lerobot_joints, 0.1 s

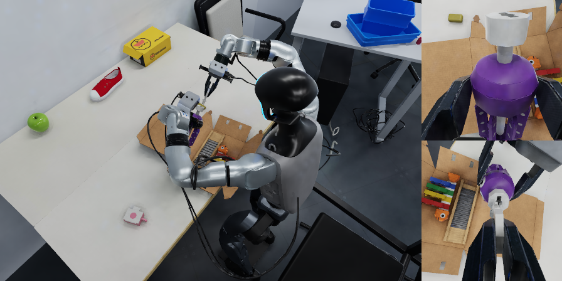R joints -113 -60 79 15 53 7 75, 306 -26 262, -6 69 -72, 88 37 29, 6. L joints -87 60 -49 -2 -40 52 -65, 304 50 190, 3 -64 -77, -100 -6 1, 57. Camera -145 516 958, 37 -46 -81, -78 -63 0
{"right_j1.pos": -112.8, "right_j2.pos": -60.5, "right_j3.pos": 78.7, "right_j4.pos": 15.3, "right_j5.pos": 53.3, "right_j6.pos": 6.7, "right_j7.pos": 74.9, "right_grip.pos": 7, "left_j1.pos": -86.7, "left_j2.pos": 60.1, "left_j3.pos": -49.0, "left_j4.pos": -1.7, "left_j5.pos": -40.0, "left_j6.pos": 52.1, "left_j7.pos": -65.2, "left_grip.pos": 71}

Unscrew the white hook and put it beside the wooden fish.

{"right_j1.pos": -113.6, "right_j2.pos": -61.3, "right_j3.pos": 78.2, "right_j4.pos": 16.8, "right_j5.pos": 54.2, "right_j6.pos": 7.3, "right_j7.pos": 76.8, "right_grip.pos": 0, "left_j1.pos": -86.7, "left_j2.pos": 60.1, "left_j3.pos": -48.7, "left_j4.pos": -1.8, "left_j5.pos": -40.1, "left_j6.pos": 52.2, "left_j7.pos": -65.3, "left_grip.pos": 49}
